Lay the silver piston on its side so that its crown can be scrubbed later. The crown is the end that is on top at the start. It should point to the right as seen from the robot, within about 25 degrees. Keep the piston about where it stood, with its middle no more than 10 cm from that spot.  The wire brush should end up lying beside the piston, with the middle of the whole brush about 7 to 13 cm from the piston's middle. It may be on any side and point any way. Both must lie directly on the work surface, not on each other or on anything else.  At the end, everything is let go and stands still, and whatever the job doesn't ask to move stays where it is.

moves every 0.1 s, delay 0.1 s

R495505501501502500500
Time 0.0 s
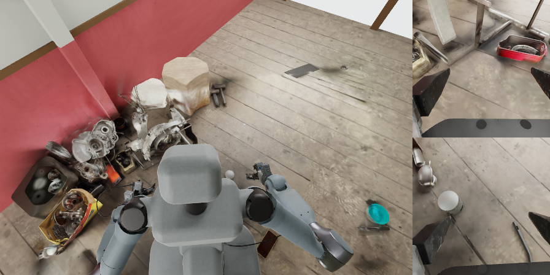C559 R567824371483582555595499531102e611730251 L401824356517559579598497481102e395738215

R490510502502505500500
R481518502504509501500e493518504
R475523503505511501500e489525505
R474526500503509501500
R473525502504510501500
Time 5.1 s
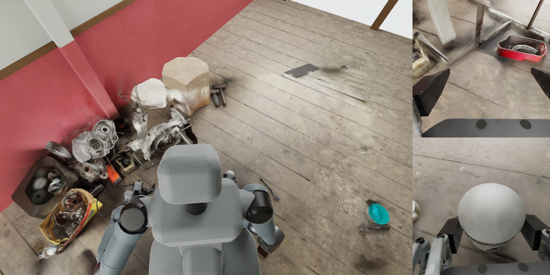C559 R535872383522564573596500472066e567777267 L401824356517559579598497481102e395738215

R500500500500500500460
R500500500500500500460
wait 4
R500497500499501501490
R500495500499501502490
R500491500497503506490
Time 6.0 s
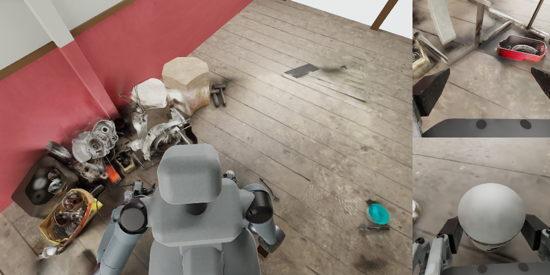C559 R535872383521565573596501471066e568777268 L401824356517559579598497481102e395738215

R501488500495505509490
R501485504494507512490
R502485504493509514490
R503487504493509514490
R503489504493509514490e503500503
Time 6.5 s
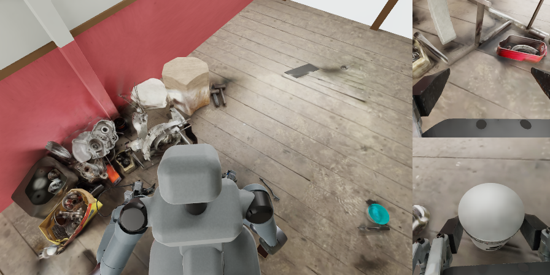C559 R534868382515578561591514460066e569776266 L401824356517559579598497481102e395738215

R502494502492509514490e502501505
R502494504492509513490
R503495505492509513490
R502497504492509514490
R502498504493509514490
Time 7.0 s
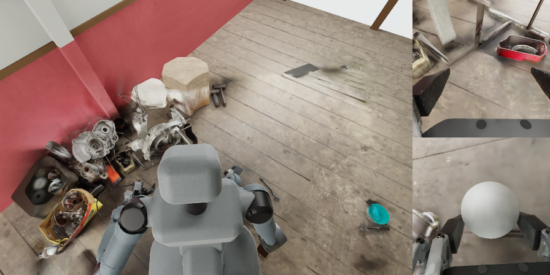C559 R534867381502590545578526443066e569777268 L401824356517559579598497481102e395738215

R501499502492509514490e501502510
R501500501491509514490e504502512
R503501501491508513490
R503502501491509513490
R502503500491509514490
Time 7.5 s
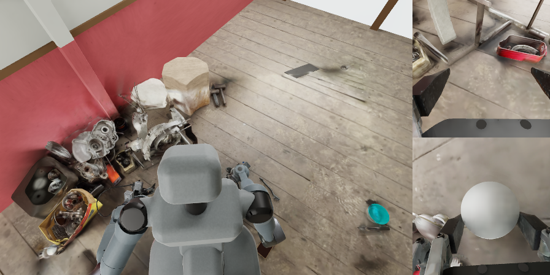C559 R533866382485594530560533427066e569778273 L401824356517559579598497481102e395738215

R501505499491509514490e510499514
R502507498491509514490e514498515
R500500500500500500490
R500500500500500500490
R479493493498500508490
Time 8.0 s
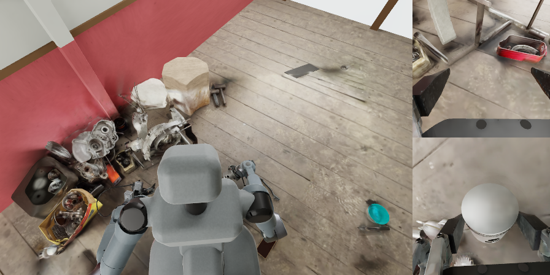C559 R534867382475594524550534420066e571778277 L401824356517559579598497481102e395738215

R492495499499501505490
R504496503
R500498501e493502499
Re493502499
R499498501
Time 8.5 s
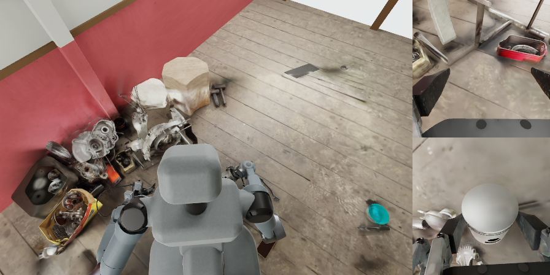C559 R530866381470593523548535419066e570778276 L401824356517559579598497481102e395738215

R499498501
hold
hold
hold
hold
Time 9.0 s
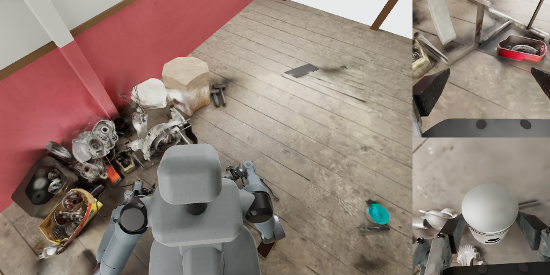C559 R530865381470593523547535419066e569778276 L401824356517559579598497481102e395738215

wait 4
R500500500498502502490
R501501500497503503490
R502501502495505507490e510498511
R502502502492507511490e513497515
R508504501490508512490
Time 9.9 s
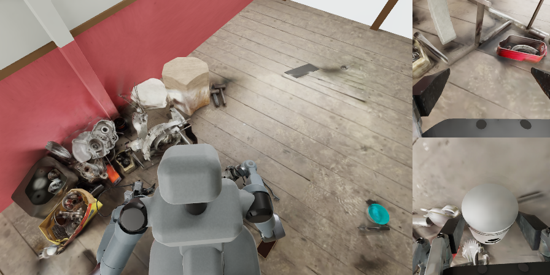C559 R529865380463591519540534415066e570778278 L401824356517559579598497481102e395738215

R508506501490509513490
R509507502490510514490
R507508502490510514490e510497518
R506509501490509513490e513496518
R507511500491507509490
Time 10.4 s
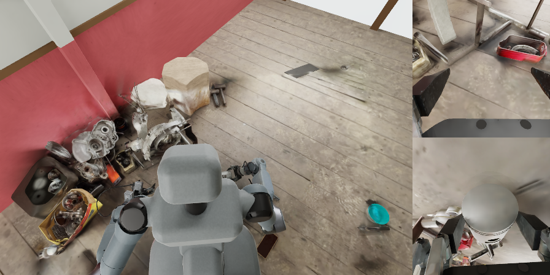C559 R530867380443582510518525405066e572778286 L401824356517559579598497481102e395738215

R505509499494505507490
R503506501496504505490
R502506501497503504490e506498507
R500506502498503503490e506497507
R503506500498501502490
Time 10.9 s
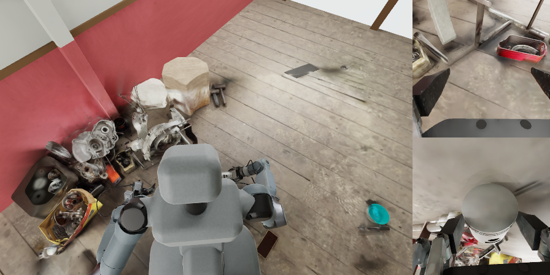C559 R531870380435576508509517402066e574778291 L401824356517559579598497481102e395738215

R502504500
R502503501
R502501501
R502501501
R501500502
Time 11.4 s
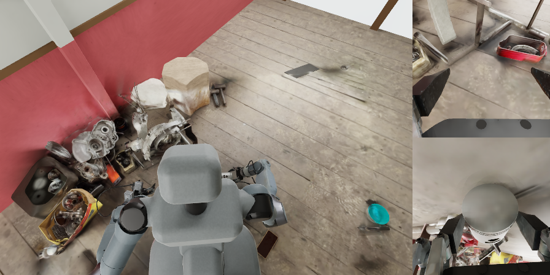C559 R531872380434575507508516402066e574777293 L401824356517559579598497481102e395738215

R501500502
hold
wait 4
R500501500
R500502500
R500502500500500500525
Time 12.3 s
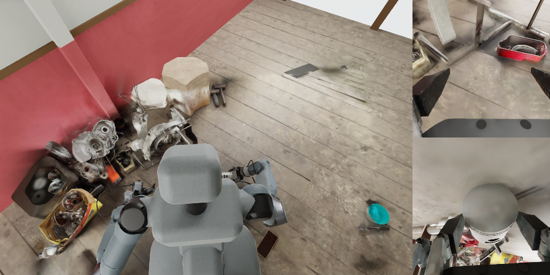C559 R531872380434575507508516402066e575777293 L401824356517559579598497481102e395738215

R500501499500500499525
R500501498500500499522
R500501498500500500507
R500503496
R500502497
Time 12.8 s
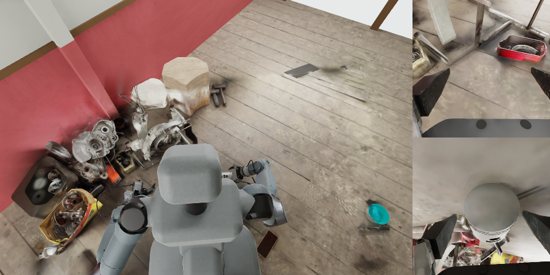C559 R531872381435575508508517402089e575777293 L401824356517559579598497481102e395738215

hold
hold
R502495499500501500500
R505489499499503499500
R512477497498506498500
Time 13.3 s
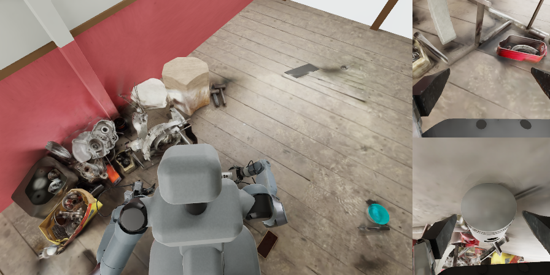C559 R532871380435575508506516401089e575777291 L401824356517559579598497481102e395738215

R517467496498508498500
R524471492498510497500
R529478490497511497500
R523487491498508498500
R526493491498509497500e498498482
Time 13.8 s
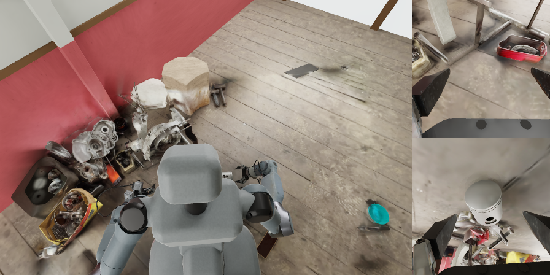C559 R542860377440579514491511401089e579775280 L401824356517559579598497481102e395738215

R530498489497512497500e496499480
R532499487496512497500
R532500488496512497492
R534500488497513497492
R534500488497512497494
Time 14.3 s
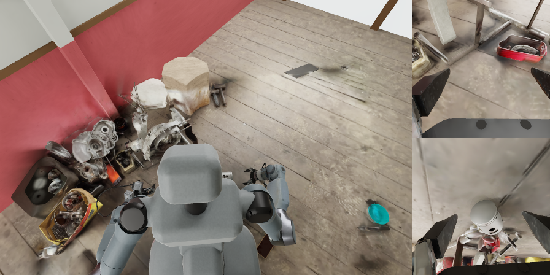C559 R557859372448583521472506404085e579773272 L401824356517559579598497481102e395738215

R534501487496512497489e493499487
R535502488496513497490e491501488
R530502489497513498492
R530503488497512497488
R532503488496513497490
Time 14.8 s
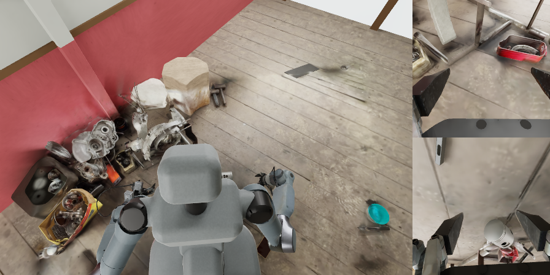C559 R574860367458587526452503412071e578772265 L401824356517559579598497481102e395738215

R530503488496512497493
R531503489497512497489
R533504487496513497490
R531504488496512497493e493502497
R530507488497512497495e492503499
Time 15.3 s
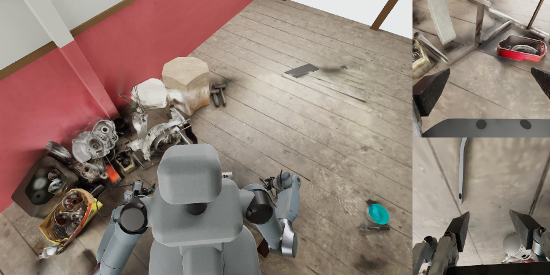C559 R590862362469591528434501425055e577771261 L401824356517559579598497481102e395738215

R528508490497513498500
R527507491497511498500
R520510494498508498500
R514513498498505499500
R509513499499504500500
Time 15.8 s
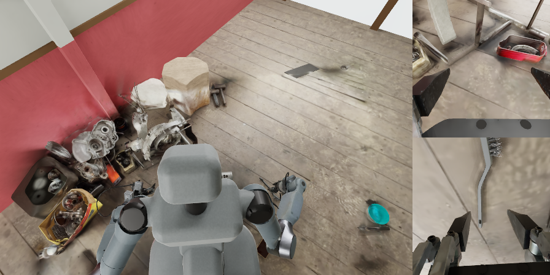C559 R603866358478593528422501437052e575772261 L401824356517559579598497481102e395738215

R508511500499503500500
R507508500499502499500
R505505501
R503505501500501500500
R503505502e496504506
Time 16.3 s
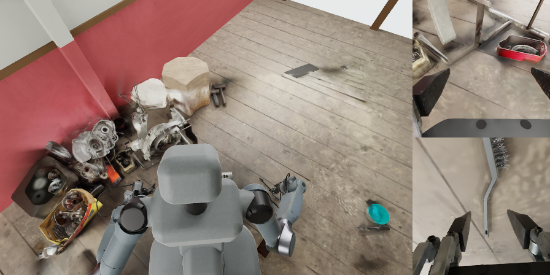C559 R606870358480594528420500440052e575773264 L401824356517559579598497481102e395738215

R502505502e495504506
R500505503500502500500
R501506501
R500504501
R500502501
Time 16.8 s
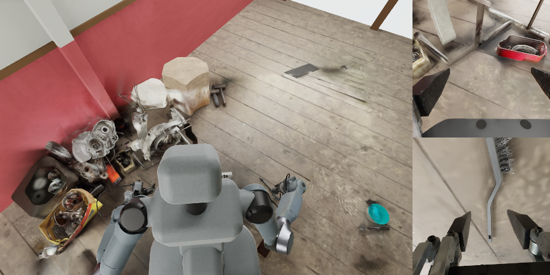C559 R607873358481594527419501442052e574774266 L401824356517559579598497481102e395738215

hold
hold
hold
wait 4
R498502501500500500492
R497505502500500501492
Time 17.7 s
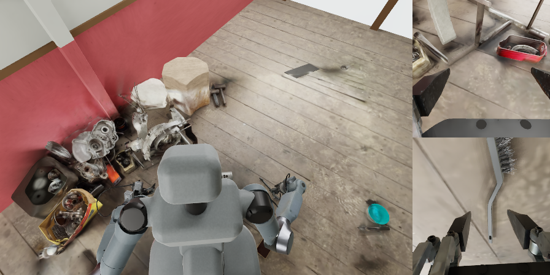C559 R607873358481594528419501442051e574774266 L401824356517559579598497481102e395738215

R496508503500500501489
R496509503500500501493
R496507503
R497506502
R497506502
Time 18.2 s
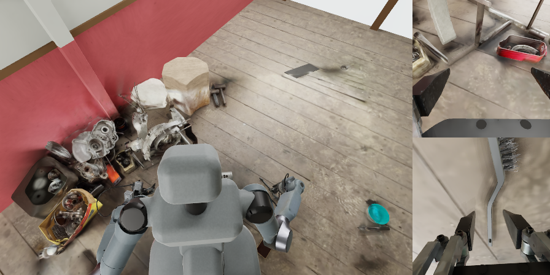C559 R606876360480594528419500442040e573775268 L401824356517559579598497481102e395738215

R497504501
R497504500
R498504501
R497505501
R498503501501500500461
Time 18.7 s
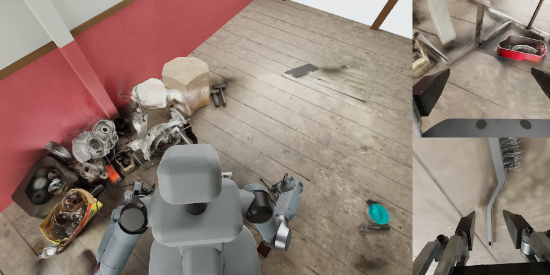C559 R605878360480594528419500442039e573776269 L401824356517559579598497481102e395738215

R499501500501500500461
R500500499500500500473
R500500498500500500491
R500500498500500500491
R500500499500500500491
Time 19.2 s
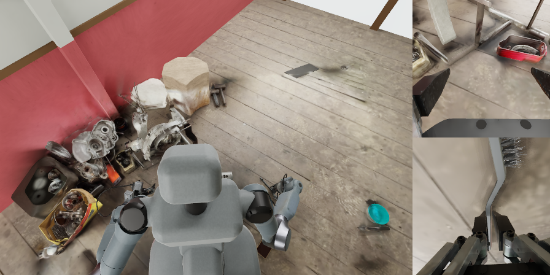C559 R604879361480594529419500442010e572776269 L401824356517559579598497481102e395738215

hold
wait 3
R499496501
R498492501
R489485508
R480481515500498500491
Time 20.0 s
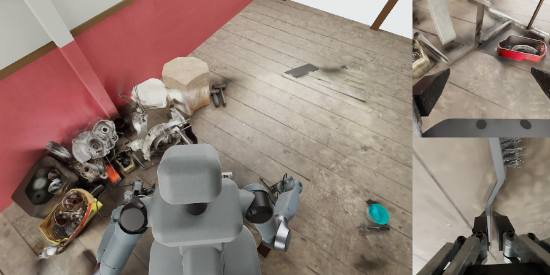C559 R604877361480594528419500442010e572776269 L401824356517559579598497481102e395738215

R472485522500496500491
R470491524500496500491
R468493525501497501491
R468495525501497501491
R468497524501496500491
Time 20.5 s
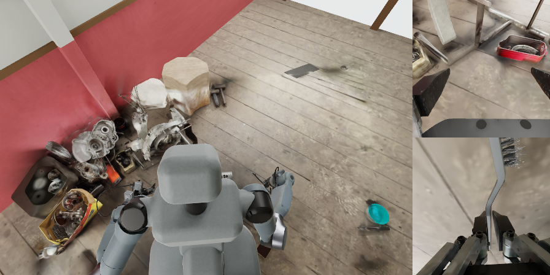C559 R590872369479594527421500438010e569777270 L401824356517559579598497481102e395738215

R467498525501496500491e499503512
R479498517e503500507
R481498516500497500491
R478499520
R469498526500497500491
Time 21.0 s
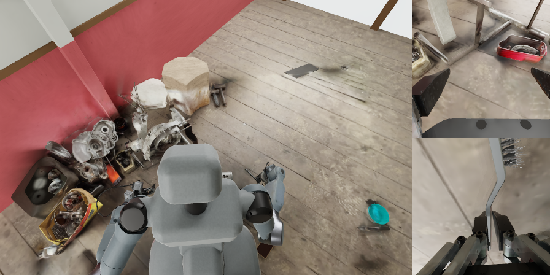C559 R578872377477594526424500435010e567779274 L401824356517559579598497481102e395738215

R478499517
R480500516501497500491
R476503518500497500491e499502514
R469503522500497501491e498503517
R482501514
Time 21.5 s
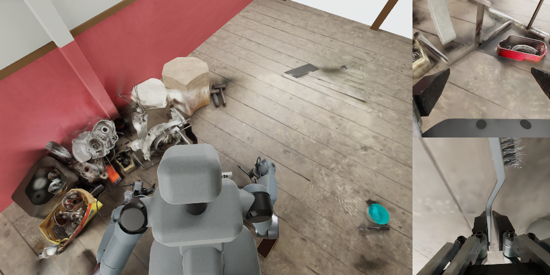C559 R565872386476594525427500432010e565781281 L401824356517559579598497481102e395738215

R488504511500498500491
R488507510
R485507512
R487506509500499500491
R491505508
